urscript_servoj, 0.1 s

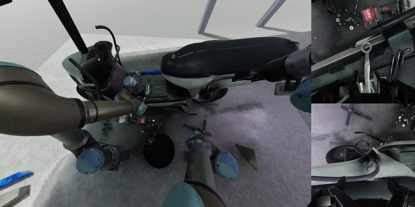R joints 46 -127 110 -96 -72 -41, 374 -409 790, 48 -1 -88, -1 100 -2, 88. L joints 53 -71 124 -161 -91 -15, 514 130 395, 23 -18 -96, 36 93 -9, 37. Camera 65 1 1120, 46 2 -89, 3 -100 -1
servoj([0.7980, -2.2115, 1.9216, -1.6711, -1.2481, -0.7093]) # right
rq_move(0) # right
servoj([0.9323, -1.2403, 2.1706, -2.8084, -1.5850, -0.2691]) # left
rq_move(148) # left

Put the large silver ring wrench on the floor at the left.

servoj([0.9381, -1.1814, 2.1826, -2.8789, -1.5931, -0.2590]) # left
rq_move(158) # left
